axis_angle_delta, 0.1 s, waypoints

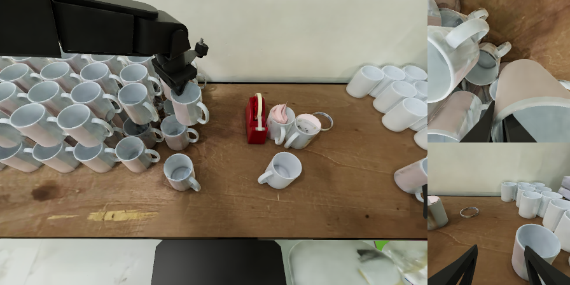R 349 -527 137, 99 -3 -16, -3 -100 1, 57. L 613 125 199, 4 4 -100, -71 -70 -6, 8. Base. Camera 217 26 593, 50 0 -87, 0 -100 0

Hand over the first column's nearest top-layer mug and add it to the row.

right position: 0.9 3.5 0.9; rotation: -0.06 0.10 0.99 2.5; gripper: 5.8
left position: -0.6 -3.4 0.7; rotation: -0.03 -0.02 -1.00 8.4; gripper: 0.0
base: 0.0 0.0 0.0
